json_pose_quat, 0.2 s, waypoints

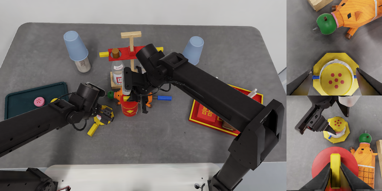R 289 17 164, -5 56 -83, 100 9 0, 12. L 291 135 59, 42 -23 -88, -48 -88 0, 60. Camera -2 -12 747, 46 -3 -89, -1 -100 3
{"right": {"position": [0.289, 0.017, 0.164], "rotation": [0.216, -0.645, -0.706, -0.199], "gripper": 0.012}, "left": {"position": [0.291, 0.135, 0.059], "rotation": [0.060, 0.938, -0.241, 0.240], "gripper": 0.060}}

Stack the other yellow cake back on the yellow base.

{"right": {"position": [0.290, 0.017, 0.164], "rotation": [0.216, -0.645, -0.706, -0.198], "gripper": 0.000}, "left": {"position": [0.287, 0.135, 0.060], "rotation": [0.061, 0.938, -0.245, 0.238], "gripper": 0.064}}
